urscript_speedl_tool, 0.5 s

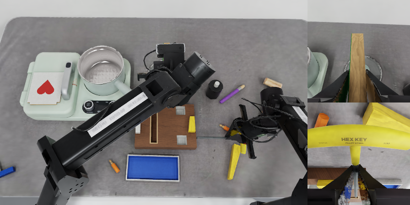R 268 779 254, -46 89 0, 1 1 -100, 6. L 56 577 403, -5 56 83, 100 -1 6, 18. Camera 849, 2 90 44, 100 -3 0

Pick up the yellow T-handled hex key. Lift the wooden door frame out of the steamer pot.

speedl(in_tool([0.000, 0.001, 0.000, -0.01, 0.00, 0.00]), a=5) # right
rq_move(255) # right
speedl(in_tool([-0.084, 0.071, -0.030, -0.05, 0.02, 0.05]), a=5) # left
rq_move(255) # left
